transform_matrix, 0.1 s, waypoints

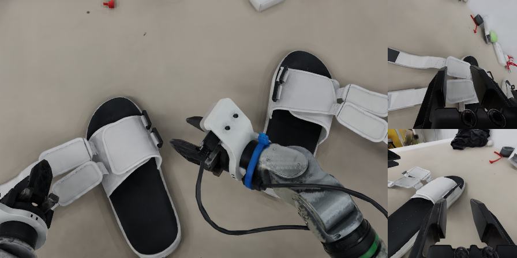R 362 18 87, 56 75 -35, 80 -60 -2, 36. L 317 224 93, 89 0 -46, 31 -74 60, 32. Camera 83 28 661, 45 -4 -89, -8 -100 0
right matrix: 0.223 0.798 0.560 0.362 0.264 -0.603 0.753 0.018 0.938 -0.020 -0.345 0.087; gripper: 0.036
left matrix: 0.341 0.306 0.889 0.317 0.675 -0.738 -0.005 0.224 0.655 0.601 -0.458 0.093; gripper: 0.032

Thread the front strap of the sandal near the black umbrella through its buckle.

right matrix: 0.217 0.791 0.572 0.363 0.262 -0.612 0.746 0.017 0.940 -0.012 -0.340 0.087; gripper: 0.035
left matrix: 0.312 0.310 0.898 0.316 0.676 -0.736 0.019 0.232 0.667 0.602 -0.439 0.099
